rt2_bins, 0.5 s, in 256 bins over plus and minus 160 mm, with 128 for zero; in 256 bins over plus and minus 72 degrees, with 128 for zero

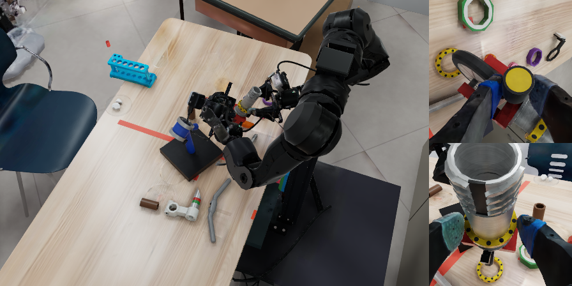R 215 -103 154, 85 53 -4, 53 -85 -4, 45. L 274 -76 136, 6 -65 -76, -8 -76 65, 22. Camera -20 739 1240, 21 -52 -83, -93 -38 0

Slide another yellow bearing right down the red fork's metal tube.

0 130 129 122 128 128 128 255 128 128 128 128 128 128 255
